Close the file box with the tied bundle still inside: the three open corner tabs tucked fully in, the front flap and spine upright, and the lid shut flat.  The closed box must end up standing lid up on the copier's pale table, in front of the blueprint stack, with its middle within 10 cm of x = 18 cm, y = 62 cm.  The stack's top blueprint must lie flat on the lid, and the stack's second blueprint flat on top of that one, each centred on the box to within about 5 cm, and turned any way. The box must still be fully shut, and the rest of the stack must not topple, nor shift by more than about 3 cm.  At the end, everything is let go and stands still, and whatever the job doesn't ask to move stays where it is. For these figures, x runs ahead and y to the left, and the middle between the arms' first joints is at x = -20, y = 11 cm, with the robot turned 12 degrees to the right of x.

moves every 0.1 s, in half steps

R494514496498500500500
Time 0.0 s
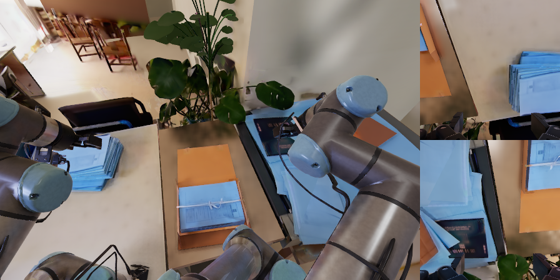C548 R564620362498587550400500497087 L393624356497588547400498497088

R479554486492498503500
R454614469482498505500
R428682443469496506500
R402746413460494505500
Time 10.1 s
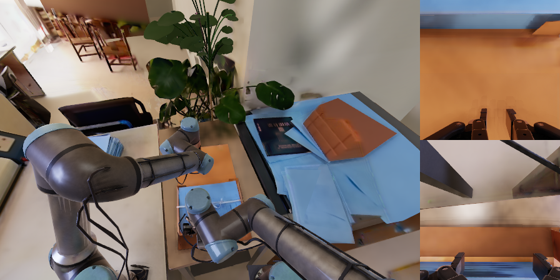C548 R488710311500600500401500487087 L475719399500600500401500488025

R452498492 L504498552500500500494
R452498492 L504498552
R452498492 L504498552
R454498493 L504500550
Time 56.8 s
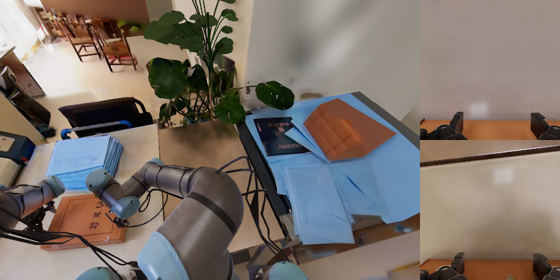C548 R404718334500600500511500401087 L320719325509600501489500599087

R450500492 L452500496
R450500492 L452500496
R448502492 L450500496
R448502492 L450500496
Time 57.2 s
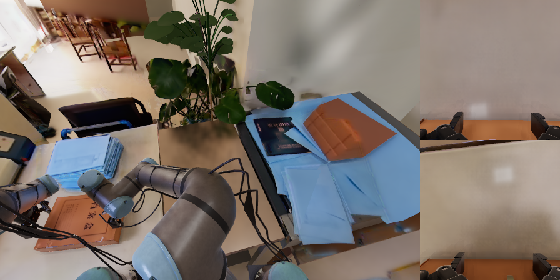C548 R397718333500600500511500401087 L314719324509600501489500599087

R448502492 L450500496
R452502492 L452500496
R452500492 L452500496500500498500
R452500492 L452500496
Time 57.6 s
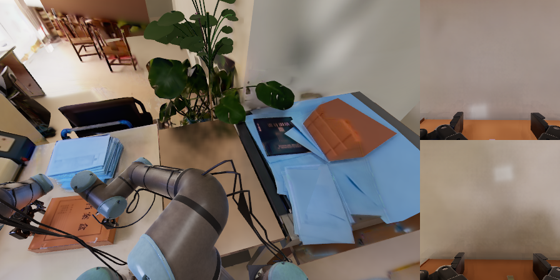C548 R391718333500600500511500401087 L308719323509600501489500599087

R450500492 L450500496
R450502492 L450500496
R448502492 L450500498
R448502492 L450500498
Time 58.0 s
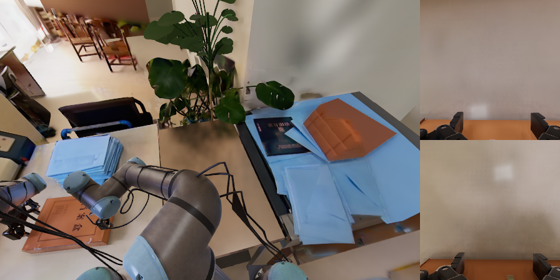C548 R386718332500600500511500401087 L302719323510600501489500599087

R448502492 L450502498
R452502492 L454502497
R472492496 L458492497
R490484497 L462482497
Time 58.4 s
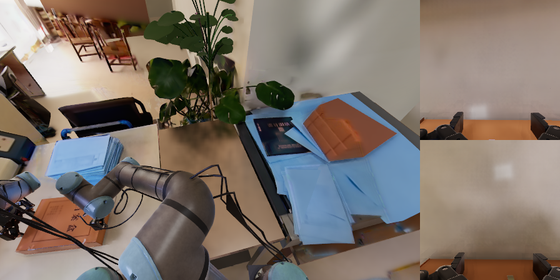C548 R381718332500600500511500401088 L297719322510599501489500599087

R532446502 L470434498
R566412507 L478390500
R597380513 L482362533504516498481
R617364517 L485344565508532501481
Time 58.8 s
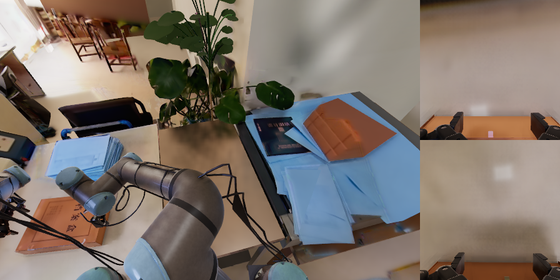C548 R385711332500600500511500401088 L294711322510599501489500599087

R593392513 L489378563508530501462
R599388513 L492378586510540501463
R603384514 L493378598512546501478
R613370514 L492366614514554501463
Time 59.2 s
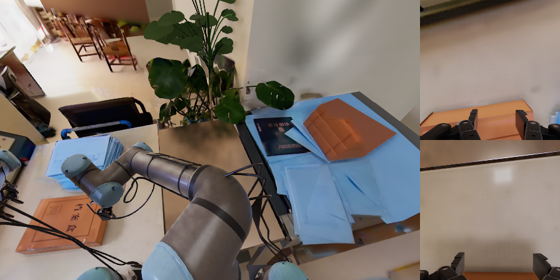C548 R399695334500600500511500401088 L292693332511599503506496600051

R591396511 L493392594512544501478
R597390511 L493386600512548501481
R570420507 L497418572508534501482
R550444506 L498444552506524498500
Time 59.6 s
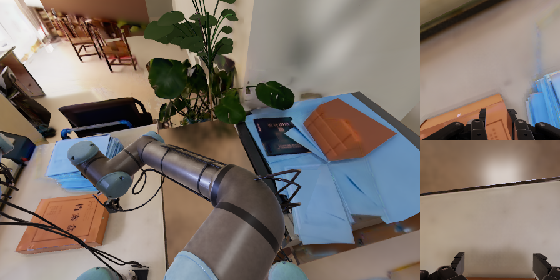C548 R409682336500600500511500401088 L291680343511599506525492597030

R530468502 L500468532504514498500
R516484501 L501484518502508498500
R508492501 L501492510
R504496500 L501496508
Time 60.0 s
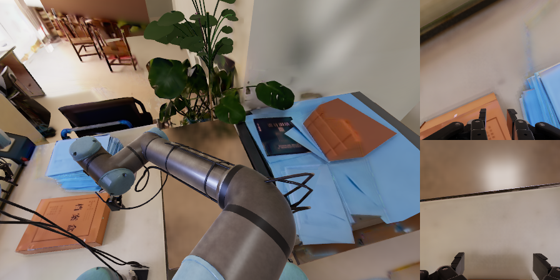C548 R412679336500600500511500401087 L291677345512599506529490595030

L502498506
hold
R498504500
R498504500
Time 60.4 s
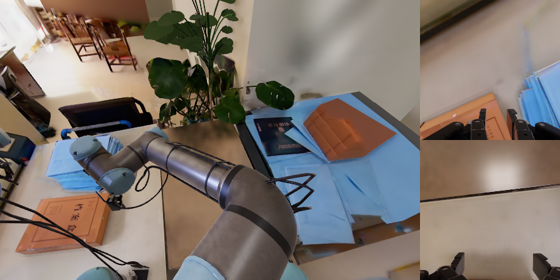C548 R413679336500600500511500401087 L291677346512599506530490595030

R498504500
R498504500
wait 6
R509494509500502500500
R534486531500508500500
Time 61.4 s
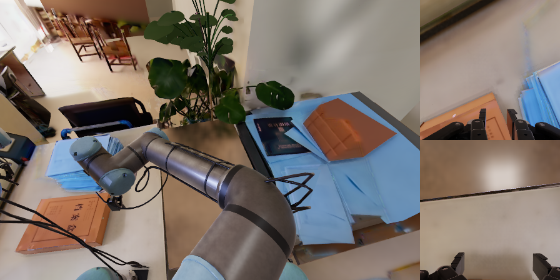C548 R413679336500600500511500401087 L291677346512599506529490595030

R575472564500516500500
R629454602500526500500
R685440632500538500500
R738430650500546500500
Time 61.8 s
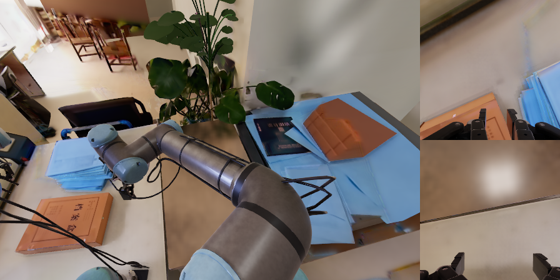C548 R426675347500600500501500400087 L291677346512599506529490595030

R698444617500538500500
R732440614500544500500
R763438602500550500500
R717450576500542500500
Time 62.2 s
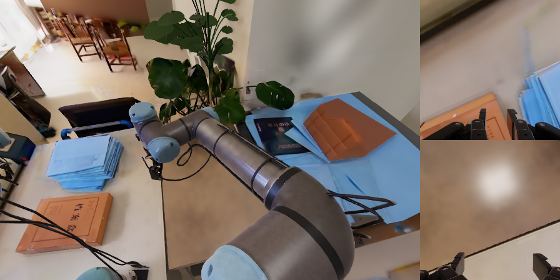C548 R453668362500600499482499402087 L291677346512599506529490595030

R752448567500550500500
R775450547500554500500
R722460531500544500500
R744462512500550500500
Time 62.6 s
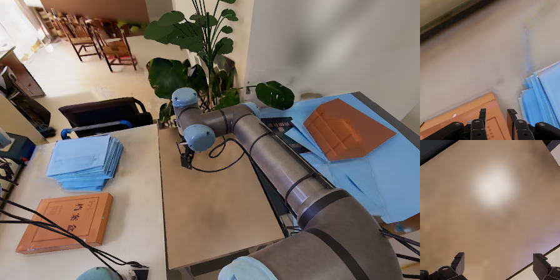C548 R480663368500600499465499406087 L291677346512599506529490595030

R751466493500552500500
R700474487500542500500
R707478471500546500500
R698482457500546500500
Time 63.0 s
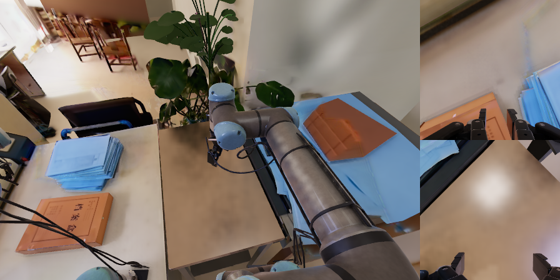C548 R510659367500600499445499416087 L291677346512599506529490595030

R695486444500548500500
R677490437500546500500
R647494439500540500500
R606498450500530500500
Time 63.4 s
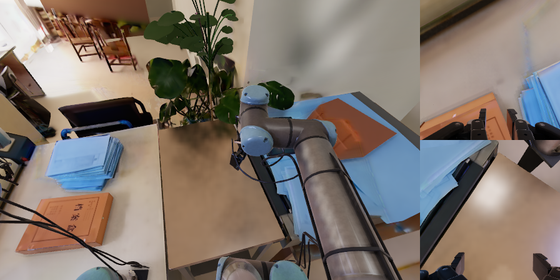C548 R529657362500600499432499427087 L291677346512599506529490595030

R569500467500520500500
R540500479500512500500
R521500490
R510498495
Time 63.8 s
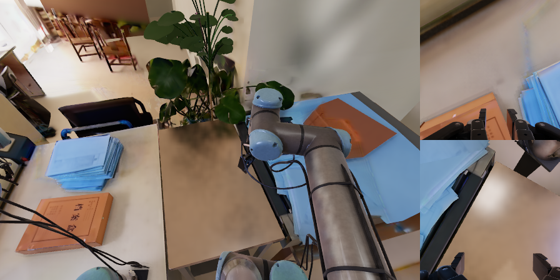C548 R537657358500600499426499433087 L291677346512599506529490595030

R504498496
hold
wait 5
L498502504500502500500
L493502520502512500500
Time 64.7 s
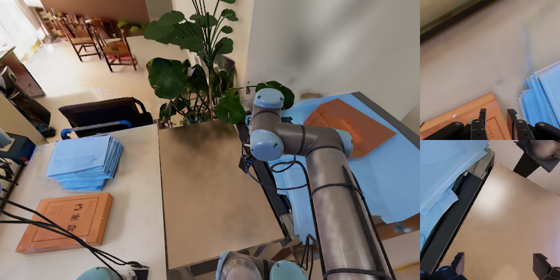C548 R538657357500600499426499433087 L291677346512599506530490595030

L487506543504524500500
L481510573508540499500
L476516601512556499500
L473522626516570499500
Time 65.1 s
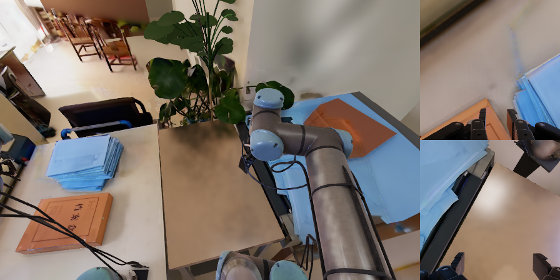C548 R538657357500600499426499433087 L289678354513599508543487589030

L471528646518580499500
L474534663520588499500
L477542673522594500500
L481548675524596500500
